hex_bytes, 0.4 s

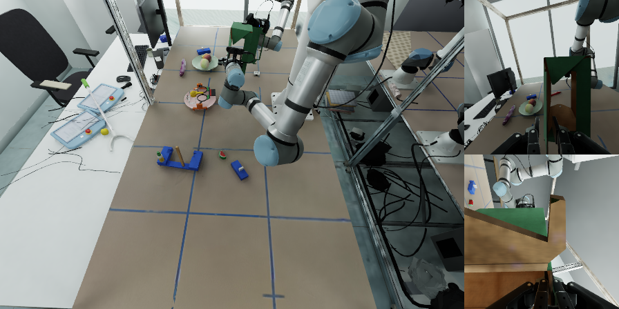R 81 597 1424, -57 -33 -76, 14 -94 30, 4. L -12 630 1082, -11 24 96, 98 18 7, 26. Camera 996, 1 83 57, 100 -1 0

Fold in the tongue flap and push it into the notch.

800800800800800800FFD8057FF81E7FB7F1807FFF
